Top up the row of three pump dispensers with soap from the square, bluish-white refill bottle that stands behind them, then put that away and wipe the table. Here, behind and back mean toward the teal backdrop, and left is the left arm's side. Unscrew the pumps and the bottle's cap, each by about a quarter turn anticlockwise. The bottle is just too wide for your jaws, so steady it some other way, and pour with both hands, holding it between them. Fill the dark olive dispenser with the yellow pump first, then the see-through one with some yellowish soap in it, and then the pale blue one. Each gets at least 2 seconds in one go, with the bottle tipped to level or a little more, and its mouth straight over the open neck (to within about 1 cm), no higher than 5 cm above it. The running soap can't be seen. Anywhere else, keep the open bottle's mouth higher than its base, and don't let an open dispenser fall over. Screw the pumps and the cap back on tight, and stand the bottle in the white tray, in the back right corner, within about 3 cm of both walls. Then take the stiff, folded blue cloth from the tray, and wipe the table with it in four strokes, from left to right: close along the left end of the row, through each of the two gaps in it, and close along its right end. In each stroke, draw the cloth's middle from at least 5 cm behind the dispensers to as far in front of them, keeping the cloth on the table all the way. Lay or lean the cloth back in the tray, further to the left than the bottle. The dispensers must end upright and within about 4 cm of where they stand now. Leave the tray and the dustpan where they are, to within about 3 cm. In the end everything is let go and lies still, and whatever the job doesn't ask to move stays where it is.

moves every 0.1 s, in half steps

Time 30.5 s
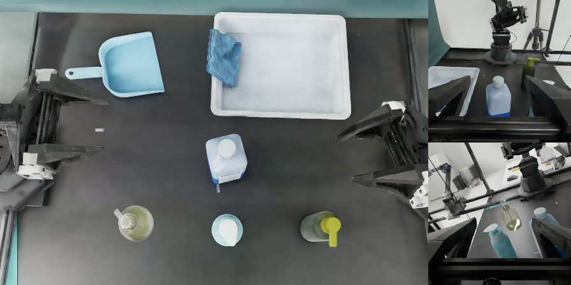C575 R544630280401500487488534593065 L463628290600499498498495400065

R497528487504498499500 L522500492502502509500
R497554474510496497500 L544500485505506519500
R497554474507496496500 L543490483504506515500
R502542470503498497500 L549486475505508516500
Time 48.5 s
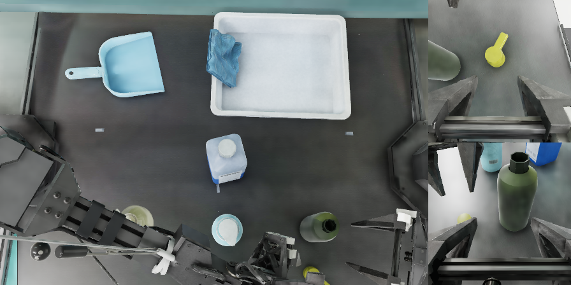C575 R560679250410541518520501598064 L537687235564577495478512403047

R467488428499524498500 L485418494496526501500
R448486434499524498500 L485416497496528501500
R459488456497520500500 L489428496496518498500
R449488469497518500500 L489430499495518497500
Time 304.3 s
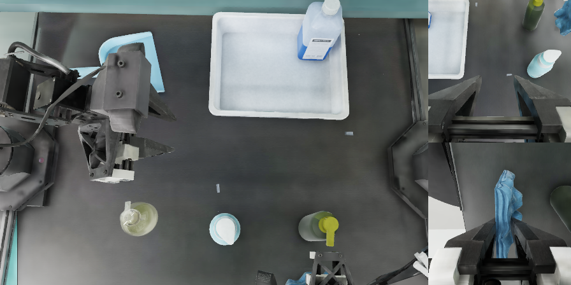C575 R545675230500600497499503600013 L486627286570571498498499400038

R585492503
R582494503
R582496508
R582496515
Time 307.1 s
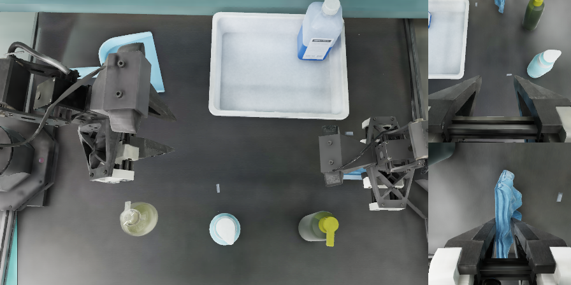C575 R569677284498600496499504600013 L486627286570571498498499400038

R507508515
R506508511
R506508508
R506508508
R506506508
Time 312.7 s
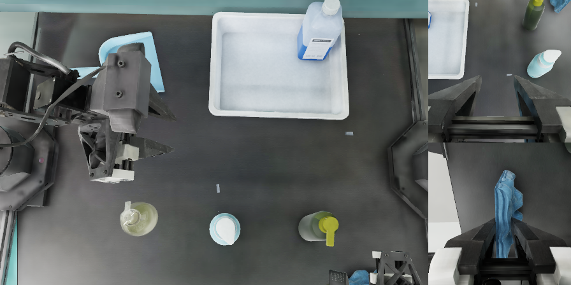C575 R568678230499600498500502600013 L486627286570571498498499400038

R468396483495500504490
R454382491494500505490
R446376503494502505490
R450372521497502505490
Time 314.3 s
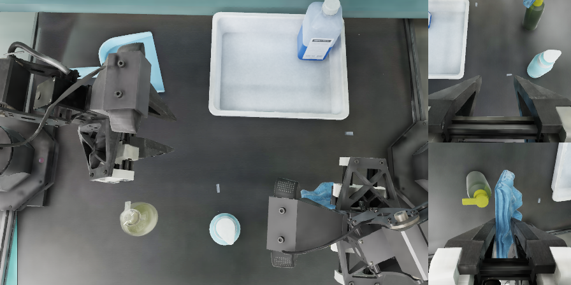C575 R543639265498598521503479598013 L486627286570571498498499400038

R463532574513504500490
R463534574513502500490
R464536573513502500490
R464534573513502500490
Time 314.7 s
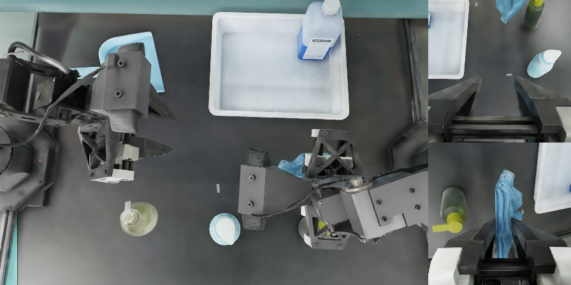C575 R536645277498596528503472596013 L486627286570571498498499400038

R467536573512502498490
R467536573510502500490
R470536574510502500490
R471536575510500500490
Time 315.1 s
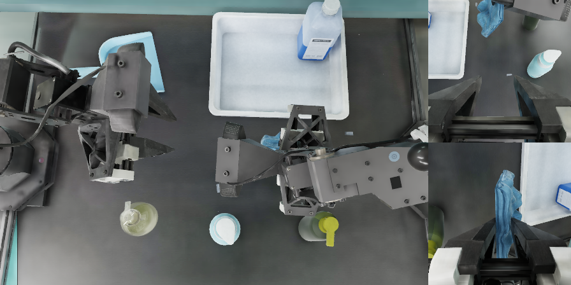C575 R530651289499594533503467594013 L486627286570571498498499400038

R474534576510500500490
R474534576508500501490
R474536576507500499490
R479532572506500501490
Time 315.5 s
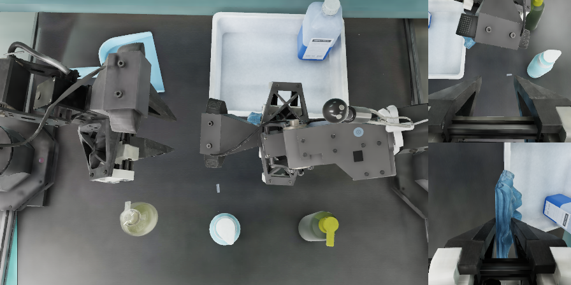C575 R525657302499593537502463593013 L486627286570571498498499400038

R488520551
R490518542503500500490
R492518538504498499490
R492514538
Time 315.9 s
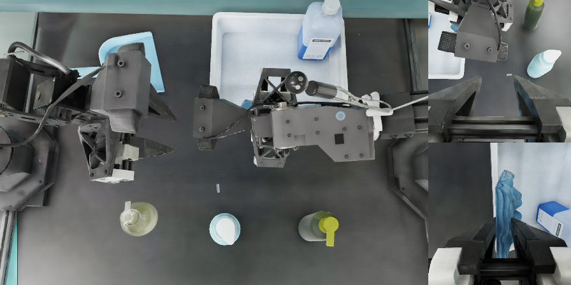C575 R522661309499592538501462592013 L486627286570571498498499400038

R494512533
R497510528
R498508523
R498504520504500502490
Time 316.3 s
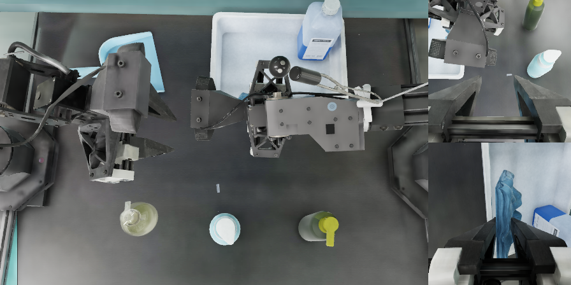C575 R521663313499592539501461592013 L486627286570571498498499400038

R498504520
R498506520
R499506521
R501502514
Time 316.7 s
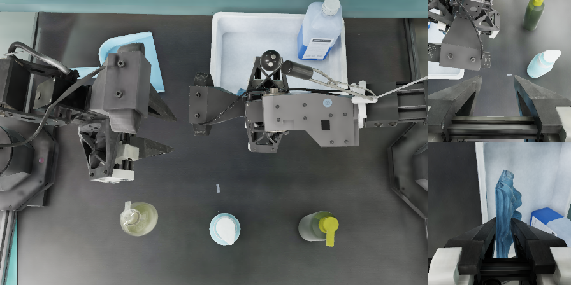C575 R521664316499592539501461592013 L486627286570571498498499400038

R502498509
R502498506
R502498506
R502498506
R502498506
R503498503
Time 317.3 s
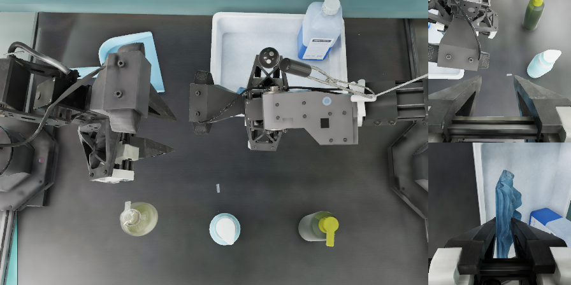C575 R521664316499592540501460592013 L486627286570571498498499400038

R501496502
hold
R500496500
hold
R498520507502498499490
R495542512
R495558512
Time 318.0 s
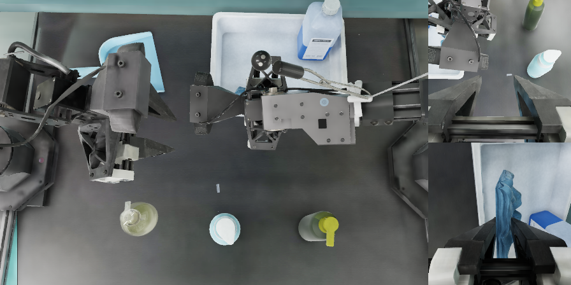C575 R520668318499591541500459591013 L486627286570571498498499400038

R496558508
R498548504
R498542501
R499536498
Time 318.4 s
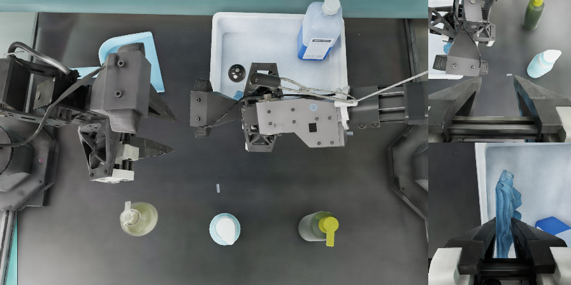C575 R520675318499591541500459591013 L486627286570571498498499400038

R500532497
R500528497
R500526497
R500520497
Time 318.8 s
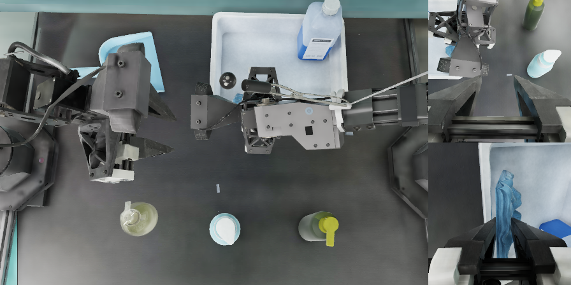C575 R520678319499591541500459591013 L486627286570571498498499400038

R499518493
R500518490
R500518490
R498514488
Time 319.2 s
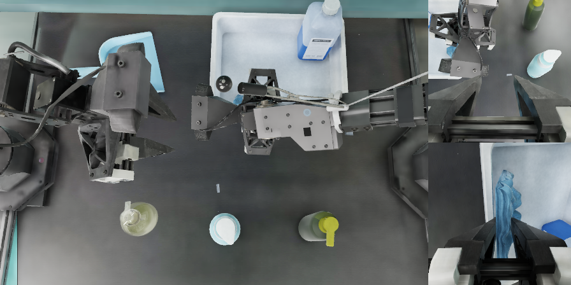C575 R520680319499591541501459591013 L486627286570571498498499400038

R500510490
R498508491
R500508490
R500508490
R498506491
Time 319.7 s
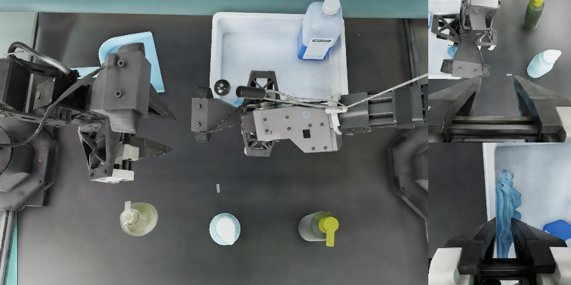C575 R520681318499591541501459591013 L486627286570571498498499400038

R498504494
R500502497
hold
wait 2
R499500498500500500516
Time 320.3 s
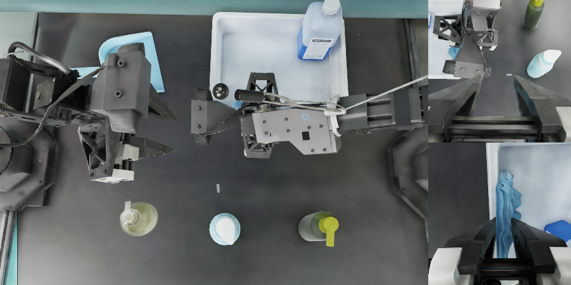C575 R520681317500591541500459591014 L486627286570571498498499400038

R500500500499500498516
R500500500499500498512
hold
hold
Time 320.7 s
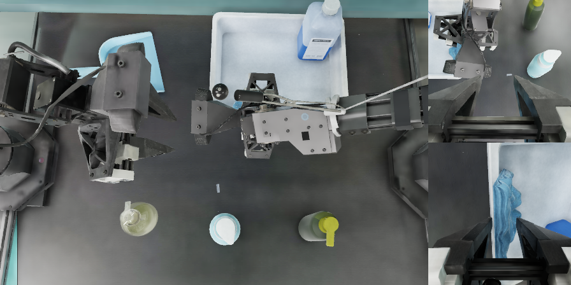C575 R520681317500591540501460591027 L486627286570571498498499400038

hold
hold
R495482494
R496466485
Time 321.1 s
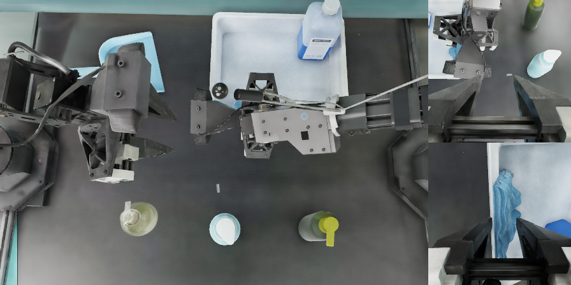C575 R520681317501592540500460592027 L486627286570571498498499400038

R497448477
R496436470
R495442475
R496448480
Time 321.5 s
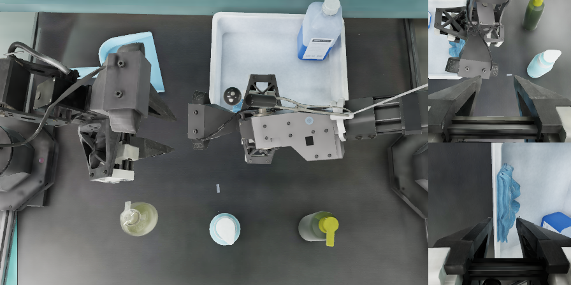C575 R520674313502592540500460592027 L486627286570571498498499400038

R496454483
R496456483
R497460484
R497464487
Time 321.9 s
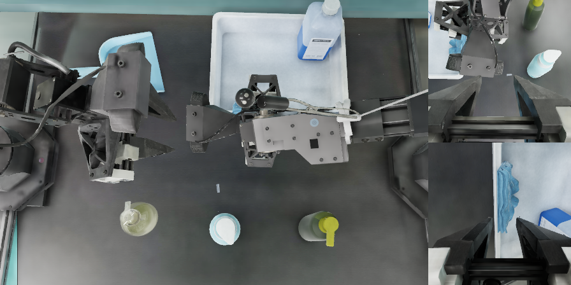C575 R520669311502591540500460592027 L486627286570571498498499400038

R497468490
R497468490
R498468491
R497468490
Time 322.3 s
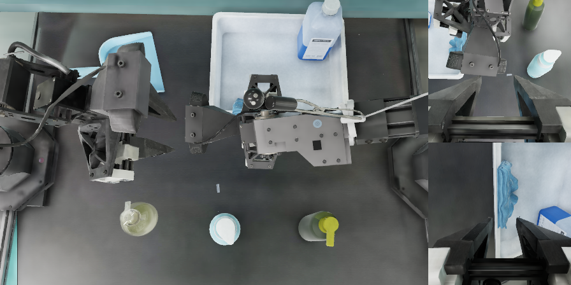C575 R520666309502592540500460592027 L486627286570571498498499400038

R498474491
R498480494
R497484497
R497484497
R497484497
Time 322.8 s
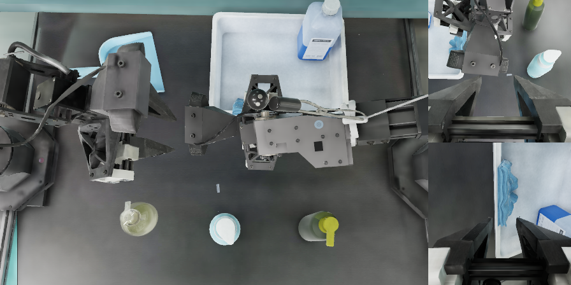C575 R520665309502592540500460592027 L486627286570571498498499400038

R497484497
R500488497
R500492500
hold
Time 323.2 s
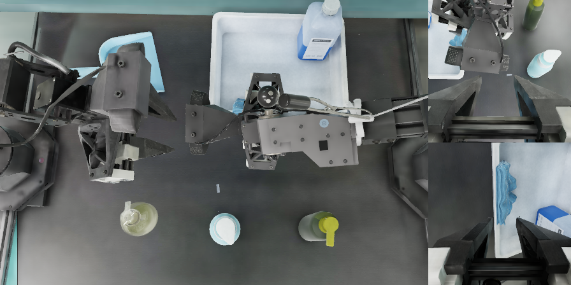C575 R520664309500592540500460592027 L486627286570571498498499400038

hold
hold
hold
hold
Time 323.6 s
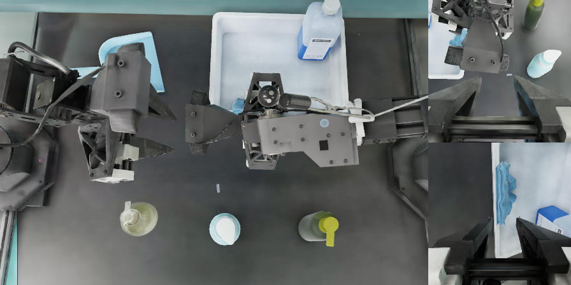C575 R520663309500592540500460592027 L486627286570571498498499400038

hold
hold
hold
hold
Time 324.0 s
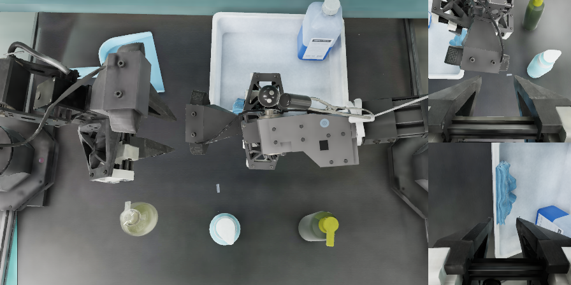C575 R520663309500592540500460592027 L486627286570571498498499400038

hold
hold
hold
hold
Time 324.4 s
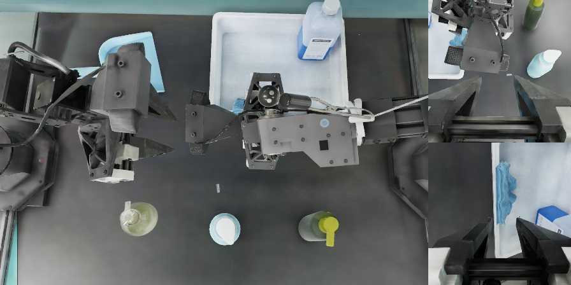C575 R520663309500592540500460592027 L486627286570571498498499400038

done
